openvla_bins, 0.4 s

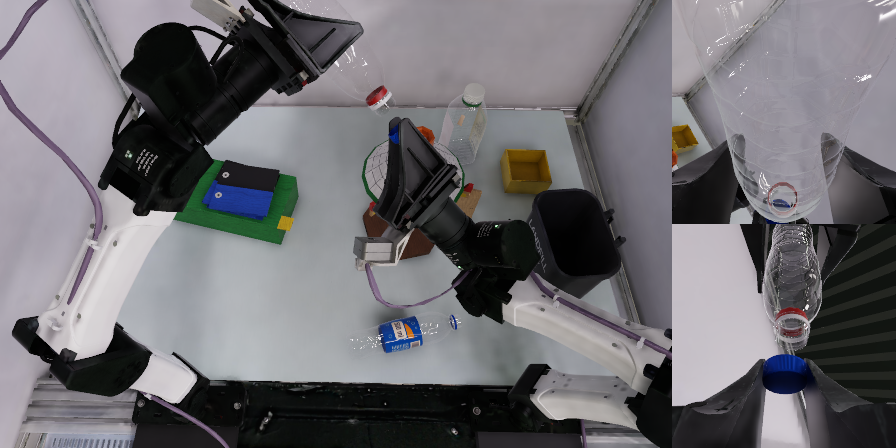R 78 -112 615, -68 -66 -32, 26 20 -95, 29. L 0 -216 567, 67 -72 19, 37 10 -92, 53. Camera 983, -1 -51 -86

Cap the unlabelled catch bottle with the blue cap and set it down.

128 128 128 128 128 128 0 128 128 128 128 128 128 35
